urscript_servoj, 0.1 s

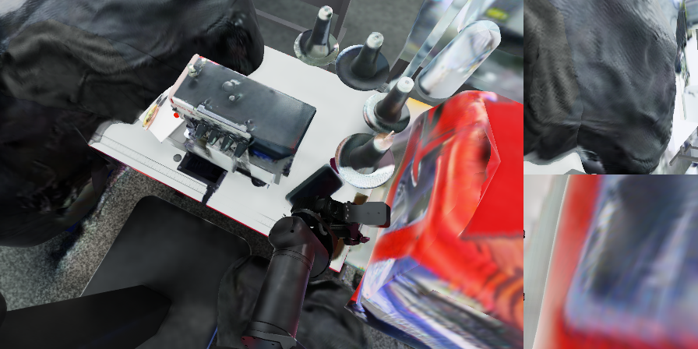R joints -7 -34 26 -64 -83 -10 -62, 409 -548 31, 21 -68 -70, -95 -30 1, 41. L joints 24 8 24 -152 -19 71 -54, 363 334 307, 80 -20 -57, -26 -97 -2, 107. Camera 220 -345 783, 26 13 -96, 44 -90 0
servoj([-0.1285, -0.5969, 0.4482, -1.1256, -1.4447, -0.1800, -1.0896]) # right
rq_move(158) # right
servoj([0.4107, 0.1399, 0.4273, -2.6587, -0.3236, 1.2328, -0.9429]) # left
rq_move(0) # left

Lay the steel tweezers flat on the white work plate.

servoj([-0.1807, -0.5476, 0.4359, -1.0521, -1.4353, -0.2188, -1.1260]) # right
rq_move(60) # right
